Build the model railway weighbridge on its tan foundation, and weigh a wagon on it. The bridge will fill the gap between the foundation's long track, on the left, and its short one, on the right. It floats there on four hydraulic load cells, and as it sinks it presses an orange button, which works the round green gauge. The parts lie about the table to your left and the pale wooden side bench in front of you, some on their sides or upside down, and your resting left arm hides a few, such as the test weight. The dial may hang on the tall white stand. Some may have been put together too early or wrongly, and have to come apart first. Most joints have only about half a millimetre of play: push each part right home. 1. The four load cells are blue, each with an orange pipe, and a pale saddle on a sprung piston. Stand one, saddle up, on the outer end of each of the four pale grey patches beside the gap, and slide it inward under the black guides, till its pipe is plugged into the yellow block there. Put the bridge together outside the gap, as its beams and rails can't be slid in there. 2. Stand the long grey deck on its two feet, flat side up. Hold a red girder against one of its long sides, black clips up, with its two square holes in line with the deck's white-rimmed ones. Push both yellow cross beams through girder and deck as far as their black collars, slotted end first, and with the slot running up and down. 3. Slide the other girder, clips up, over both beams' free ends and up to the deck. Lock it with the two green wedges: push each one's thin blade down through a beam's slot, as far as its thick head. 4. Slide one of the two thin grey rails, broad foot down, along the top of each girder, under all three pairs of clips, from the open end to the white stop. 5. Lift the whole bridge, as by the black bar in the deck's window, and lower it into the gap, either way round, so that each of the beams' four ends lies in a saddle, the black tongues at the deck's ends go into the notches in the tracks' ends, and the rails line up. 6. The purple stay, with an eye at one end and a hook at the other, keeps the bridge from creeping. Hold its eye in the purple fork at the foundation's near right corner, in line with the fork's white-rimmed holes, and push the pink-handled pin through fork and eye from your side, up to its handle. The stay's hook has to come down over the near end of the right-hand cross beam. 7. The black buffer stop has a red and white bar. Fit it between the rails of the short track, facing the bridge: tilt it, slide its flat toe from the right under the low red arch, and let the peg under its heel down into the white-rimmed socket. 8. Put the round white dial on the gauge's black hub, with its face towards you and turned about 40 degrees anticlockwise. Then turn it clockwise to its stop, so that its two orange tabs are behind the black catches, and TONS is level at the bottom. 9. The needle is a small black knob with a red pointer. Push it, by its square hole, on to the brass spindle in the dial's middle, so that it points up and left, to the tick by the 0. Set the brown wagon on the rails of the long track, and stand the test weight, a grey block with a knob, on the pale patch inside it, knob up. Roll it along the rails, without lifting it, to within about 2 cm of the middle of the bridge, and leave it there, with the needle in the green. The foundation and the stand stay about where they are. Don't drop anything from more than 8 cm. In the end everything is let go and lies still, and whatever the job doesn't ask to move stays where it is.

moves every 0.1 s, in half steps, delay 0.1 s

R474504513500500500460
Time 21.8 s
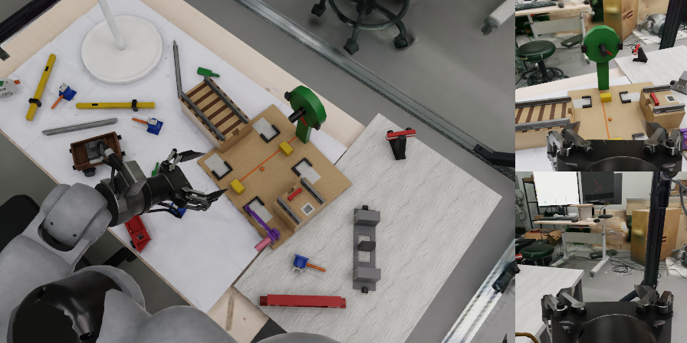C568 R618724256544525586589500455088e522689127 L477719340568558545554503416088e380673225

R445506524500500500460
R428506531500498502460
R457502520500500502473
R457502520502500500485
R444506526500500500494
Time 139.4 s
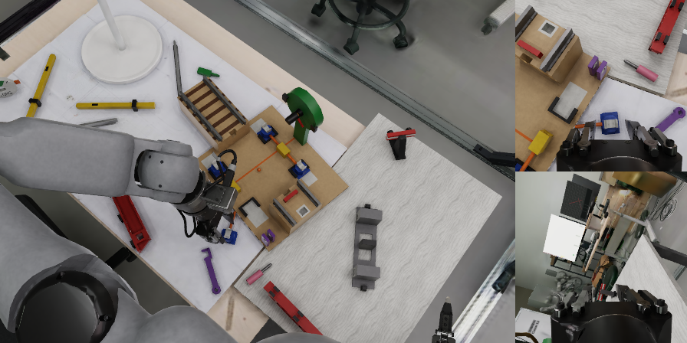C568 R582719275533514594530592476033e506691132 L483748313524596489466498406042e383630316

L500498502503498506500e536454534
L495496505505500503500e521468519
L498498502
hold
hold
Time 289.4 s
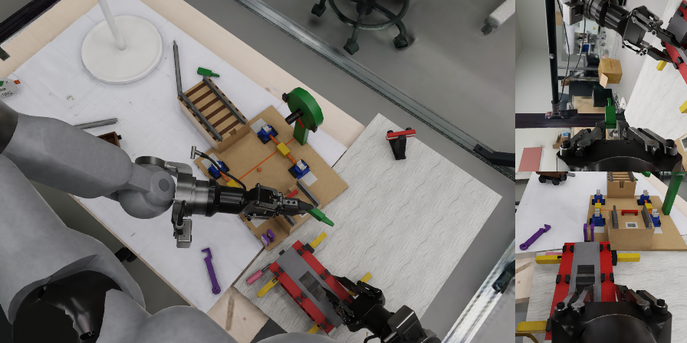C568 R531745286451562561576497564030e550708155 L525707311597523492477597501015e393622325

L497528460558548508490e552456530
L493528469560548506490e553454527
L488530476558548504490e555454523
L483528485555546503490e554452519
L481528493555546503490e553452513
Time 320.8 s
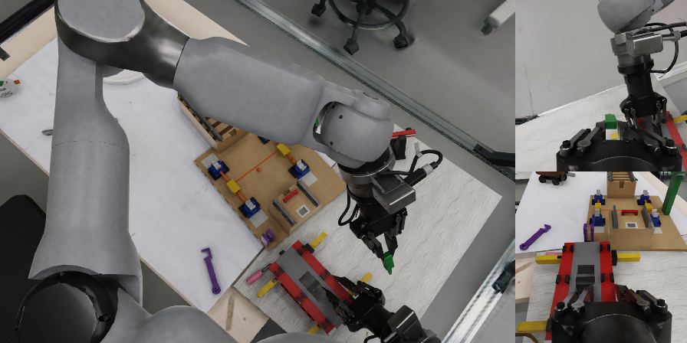C568 R531745286451562561576497564030e550708155 L556709289529585457413505451015e447622346

L510566512492484501490
L506576509490484504490
L503550508494488503490e508508501
L503550506496490501490e512504500
L508562511496490501490
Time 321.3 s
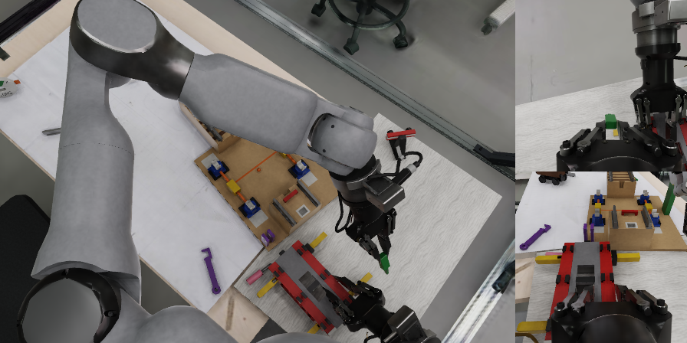C568 R531745286451562561576497564030e550708155 L559722292534583456420502440015e448629347

L502574510494488503490
L501552506496492503490
L498542500
L502540500e520502501
L498540500500498502490e520498501
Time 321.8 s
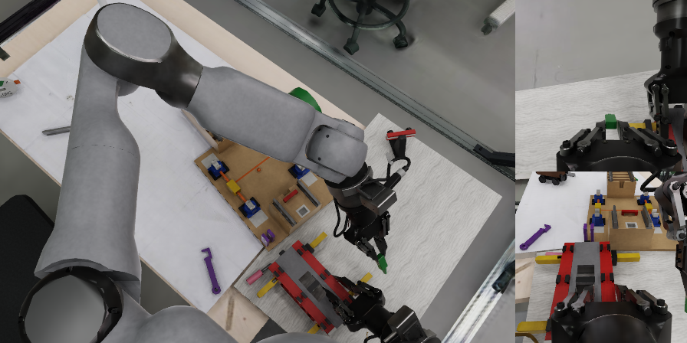C568 R531745286451562561576497564030e550708155 L560735294537582456424500435015e450634347

L496532503
L498526502
L498524500
L498520500
L498516500e514492500
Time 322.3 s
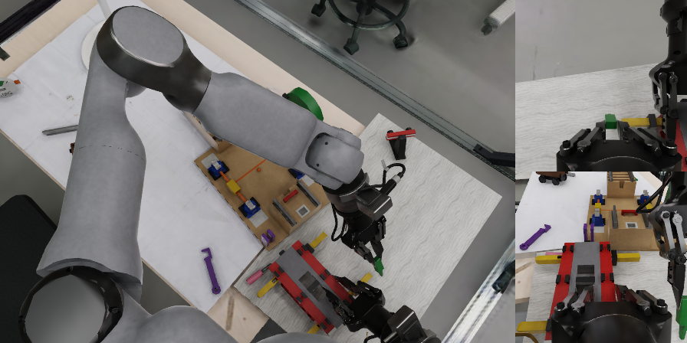C568 R531745286451562561576497564030e550708155 L560741294537582456424499435015e453635347

L498516500498498500490e516488499
L498516502
L499518504
L500510500
L498506500
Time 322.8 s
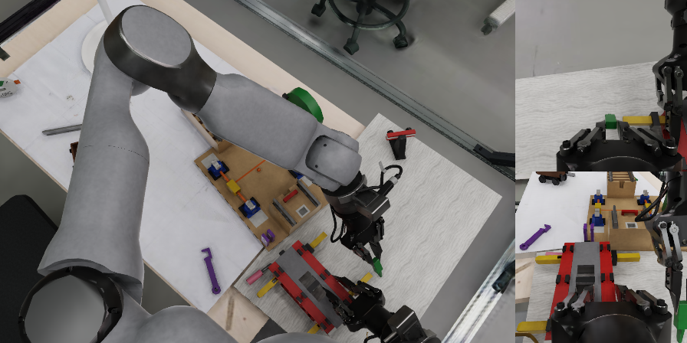C568 R531745286451562561576497564030e550708155 L561744294537581456425499434015e455634346

L498504500
L498504500
L498504500
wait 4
L497500496
L493500493
L488500490
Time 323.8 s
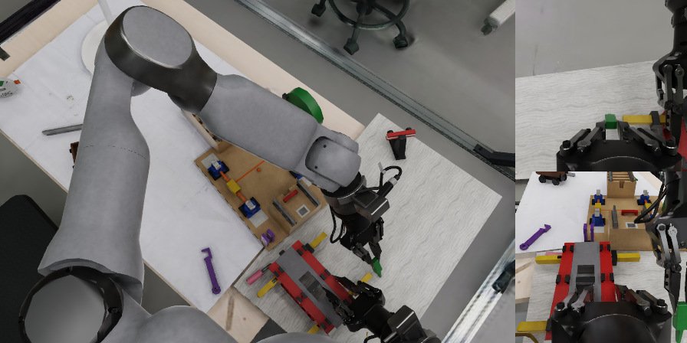C568 R531745286451562561576497564030e550708155 L560745294537582456425499434016e455634346

L488500492
L488500492e502486500
L488500492e502484500
L493498493
L494498491
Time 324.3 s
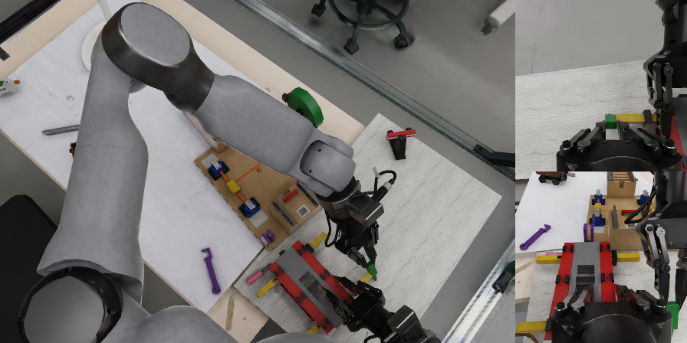C568 R531745286451562561576497564030e550708155 L558745292537582456425499434016e454633347

L492498491
L493498493
L493498493
L490498491
L493498493
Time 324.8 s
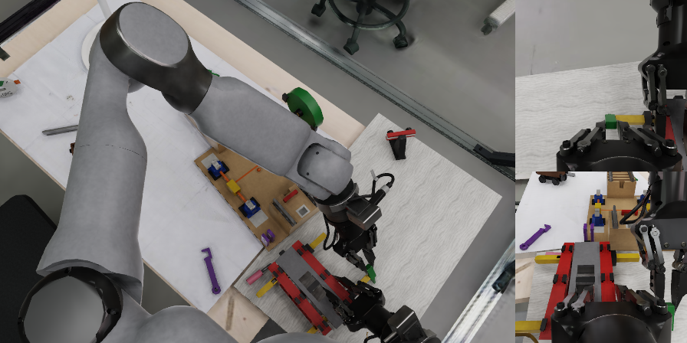C568 R531745286451562561576497564030e550708155 L557745291538582456425499434016e454633347

L493498495
L495500495e504490499
L495500495e504490499
L495500495
L495500495
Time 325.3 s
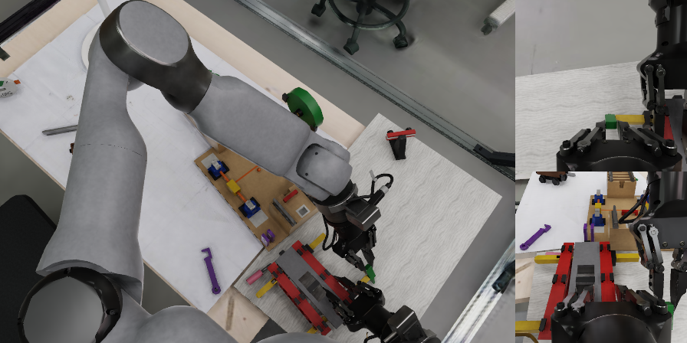C568 R531745285451562561576497564030e550708155 L557745291538582457425500434016e454631347

L495500495
L497500494
L497500494
L497500494
L497500496
L497500496
L497500496
L497500496
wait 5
L503488506
L505476515
L504448524500504498490
L503428528502506498490
L523406527507516495490
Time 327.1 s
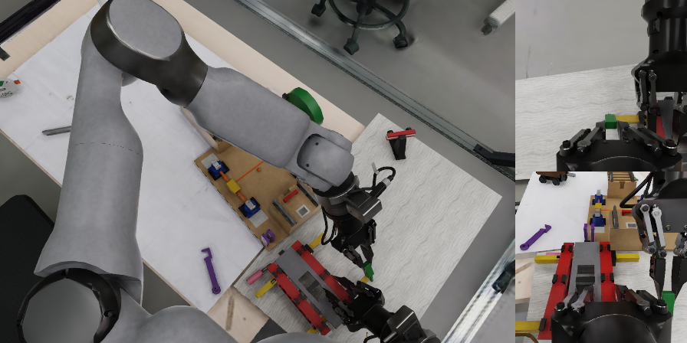C568 R531745286451562561576497564030e549708155 L554738291535581454423497437015e453627346

L541392525511524494490
L551396526513530492490
L549406524515532491490
L538430522515532493490
L533446517515532493490
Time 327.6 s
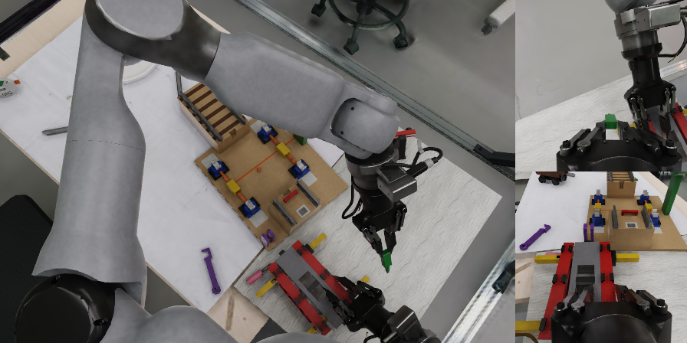C568 R531745286451562561576497564030e549708155 L559716292523584451408501460015e458614344

L523466514515530493490
L516474509515530493490
L507482505513532496490
L503484504515532493490
L496488501515530493490
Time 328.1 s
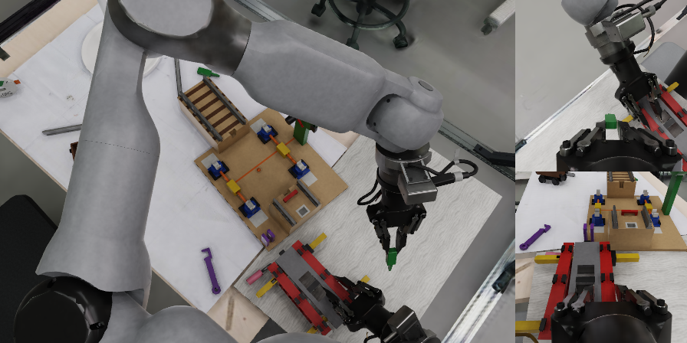C568 R531745286451562561576497564030e549708155 L559710291509589455401506491015e467607341

L489490494515532493490
L482494489515532493490
L476494488517532495490
L469496483517532495490
L466496479517532493490
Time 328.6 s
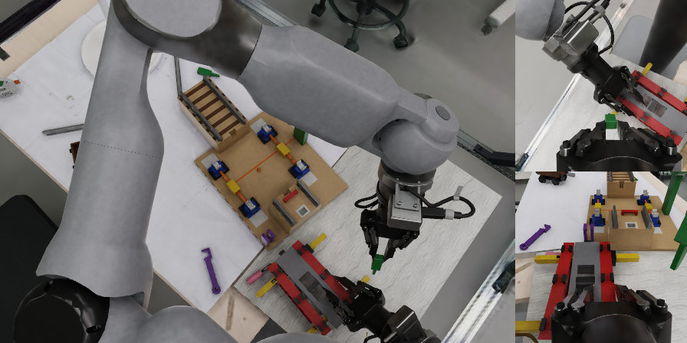C568 R531745286451562561576497564030e549708155 L551709287499594467403507523015e470601338

L461500476517532493490
L458502471517532493490
L454508465517532493490
L453514463517530493490
L471510474509518494490
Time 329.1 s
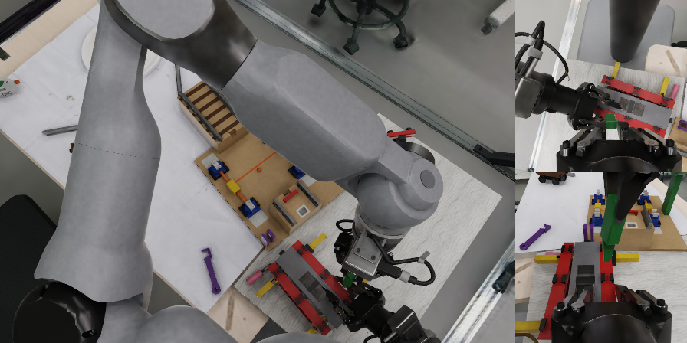C568 R531745286451562561576497564030e550708155 L537712279495598483414504551015e471595335

L473514474509516494490
L469524473513518492490
L463526464511522494490
L466530465509520494490
L468536465511518492490
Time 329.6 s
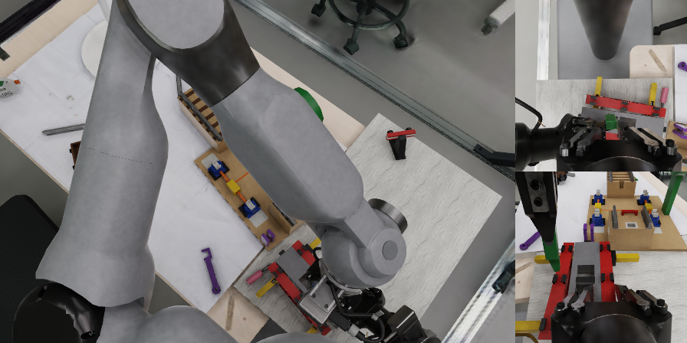C568 R531745286451562561576497564030e550708155 L526718271495600494425500566015e475593333

L468536465509516494490
L480524475505512495490e527524502
L498526488501506496490e518536511
L506530489
L509530492501502496490
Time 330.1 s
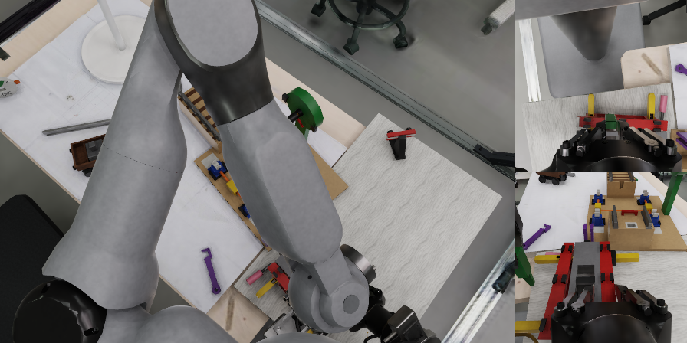C568 R531745286451562561576497564030e550708155 L518727265497600501433498574015e483597332

L511524496
L511518496e506536513
L512514498e499542518
L513512494497500496490
L516510497
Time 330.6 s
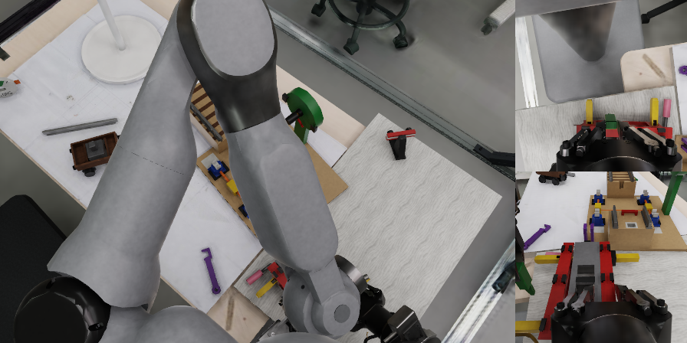C568 R531745286451562561576497564030e550708155 L516732265497600502434497575015e486604333

L516510499
L516510499501500496490e500532512
L516510499e496538515
L517504495
L520500499499498494490
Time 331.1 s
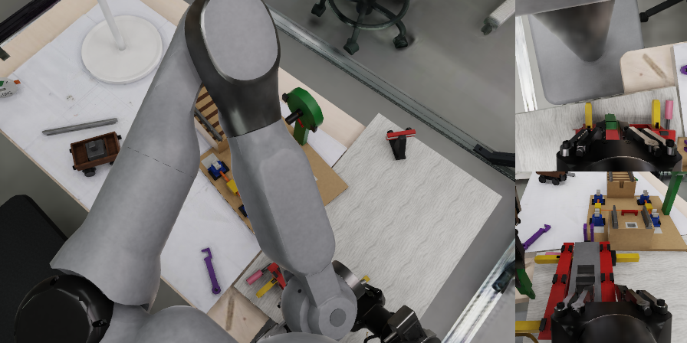C568 R531745286451562561576497564030e550708155 L516735264497600503435496576015e487610335

L520498501499498494490
L518498501
L518498499
L518498499
L514498500
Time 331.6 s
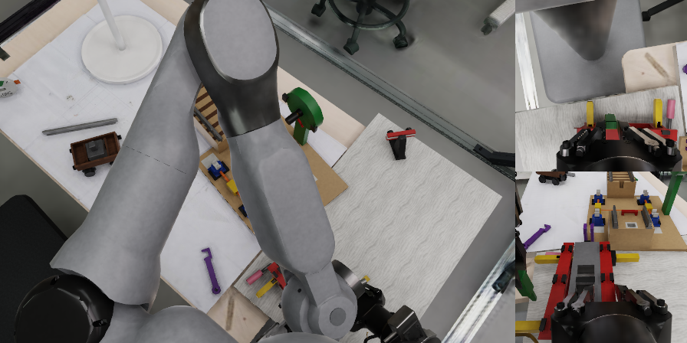C568 R531745286451562561576497564030e550708155 L517735264498600502434497575015e487610335

L508498501
L504498501
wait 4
L505502505
L510502509
L510502510
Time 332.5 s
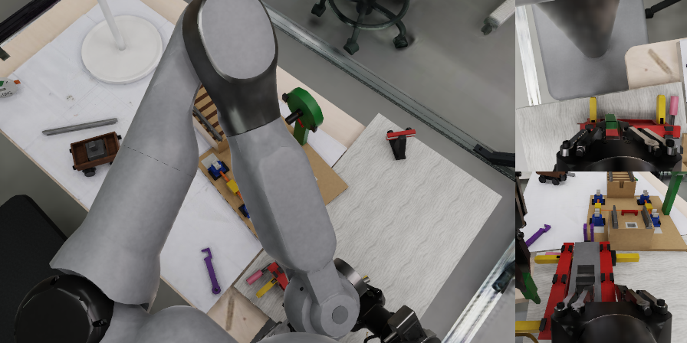C568 R531745286451562561576497564030e550708155 L519735265500600502434498575015e486610335

L510502510498498502490e486520513
L508502509e484524513
L507502503
L505502503
L505500505
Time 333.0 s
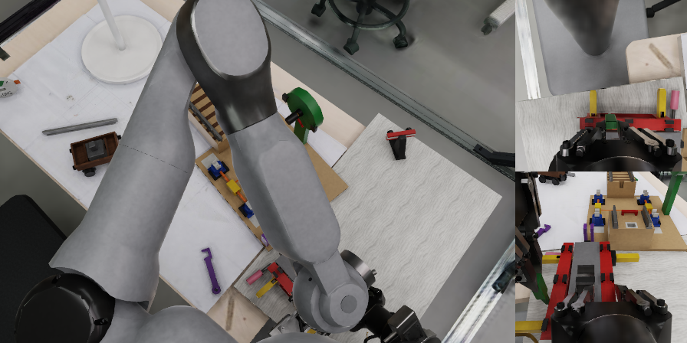C568 R531745286451562561576497564030e550708155 L521735267499600501434498575015e484613337

L505500505
L505500505e489518508
L502498498e495522507
L504498487
L507498483
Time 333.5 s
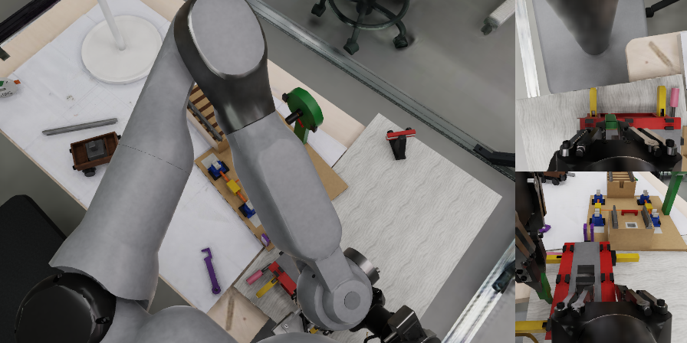C568 R531745286451562561576497564030e550708155 L522735267499600501434498575015e483615338

L509498482
L504500489
L505502491e505524503
L505502491e505528503
L506500487
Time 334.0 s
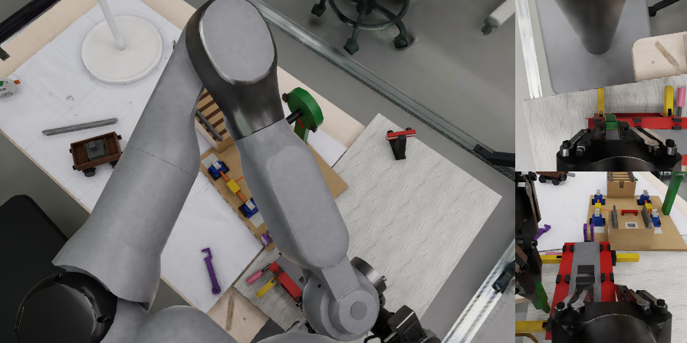C568 R531745286451562561576497564030e550708155 L524734264499600502434498575015e486618337

L507500491
L506500489
L506500489e508522499
L503500491e502524502
L501502494
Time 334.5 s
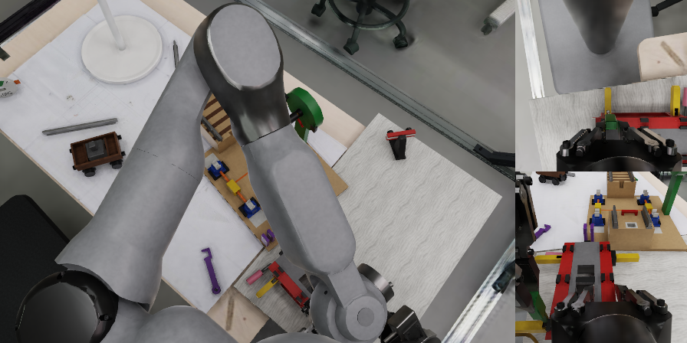C568 R531745286451562561576497564030e550708155 L527734262499600502434498575015e488621337

hold
hold
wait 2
L498504500
L500508502502500500490
L498510502
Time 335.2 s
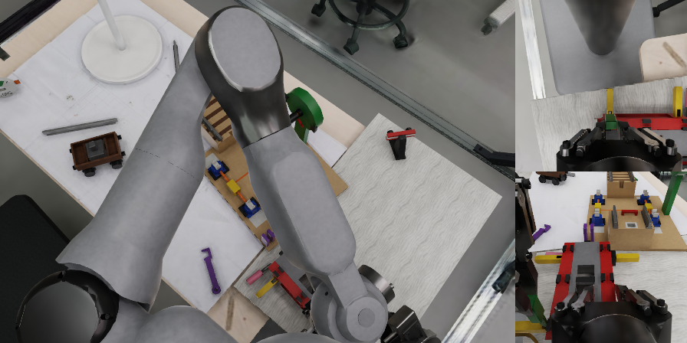C568 R531745286451562561576497564030e550708155 L527735261499600502434498575015e488623337

L496512501
L498512500
L498512498e497520505
L498506498e497518505
hold
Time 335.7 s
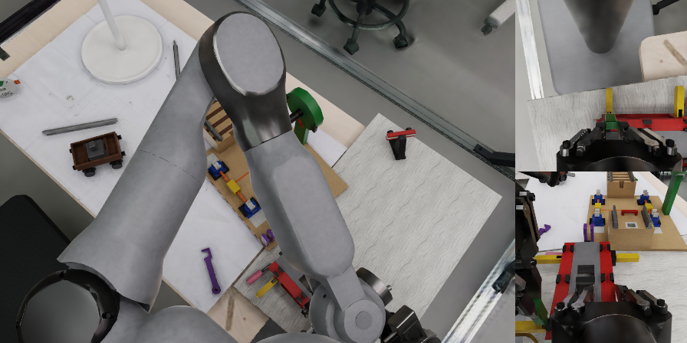C568 R531745286451562561576497564030e550708155 L527737262499600502434498575015e489625337

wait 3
L500502500
L500504500
L500510500
L500514502
L498516500
L500514500
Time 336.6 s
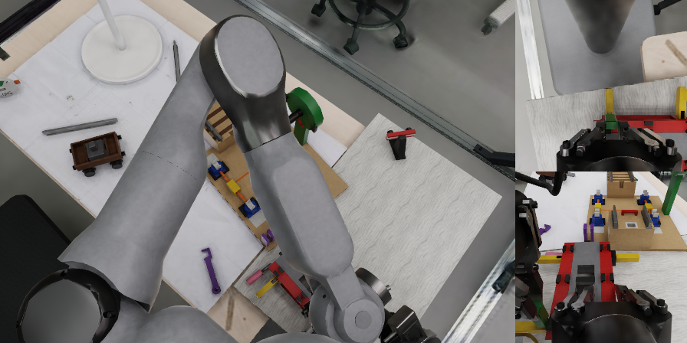C568 R531745286451562561576497564030e550708155 L527739262499600502434498575015e489627337

L500512500
L500512500e496520503
L500514502e494522503
L500510500
L500504500
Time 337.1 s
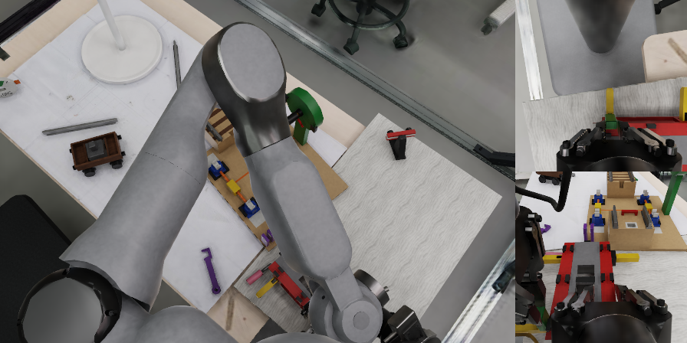C568 R531745286451562561576497564030e550708155 L527742262499600502434498575015e489630337

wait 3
L500502502500502498514
L500502502500500498510
L498502500500500500507
hold
hold
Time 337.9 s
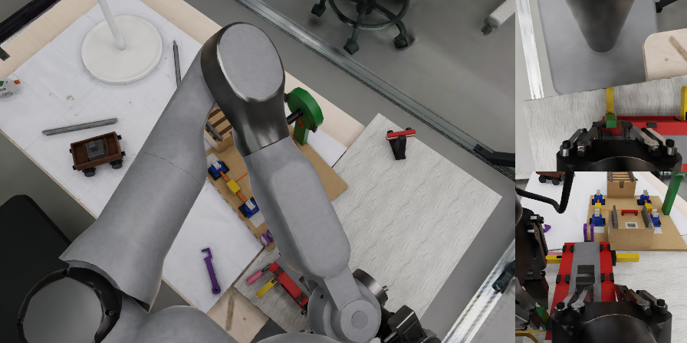C568 R531745286451562561576497564030e550708155 L527742262500600502434498575024e487629338

hold
L497468505
L495434507
L497412529
L490408546
L484408560e411406513
L484408560e405400504
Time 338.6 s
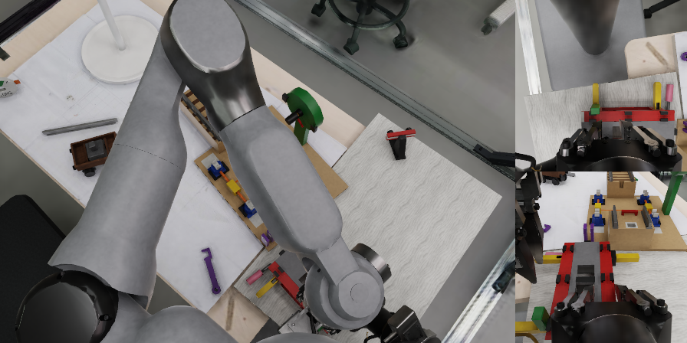C568 R531745286451562561576497564030e550708155 L523725268498600501434498575024e477619341

L493444542
L502482514
hold
hold
L502498514504500497500e492494499
L507496554509500494500e467480499
